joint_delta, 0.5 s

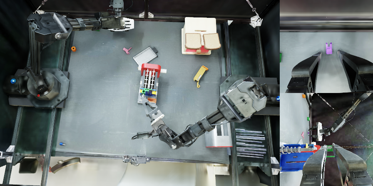R joints 35 31 15 -92 88 48, -71 -1 163, 77 63 -1, 1 0 100, 10. L joints 38 28 11 41 41 -85, 363 138 16, 50 3 -87, 5 -100 0, 34. Camera -277 1 1035, 26 2 -97, 4 -100 -1

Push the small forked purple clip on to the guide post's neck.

R500500500500500500490 L505506500506493497499
